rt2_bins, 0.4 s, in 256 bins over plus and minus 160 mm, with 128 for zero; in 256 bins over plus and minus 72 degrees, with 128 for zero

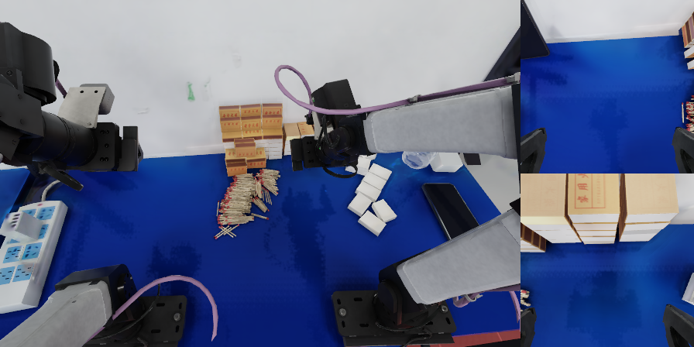R 327 -141 72, 54 5 -84, 9 -100 0, 89. L 221 250 206, 55 1 -83, 1 -100 0, 88. Camera -86 7 546, 61 -2 -79, -3 -100 1

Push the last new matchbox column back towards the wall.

0 128 128 128 128 128 128 0 128 128 128 128 128 128 6
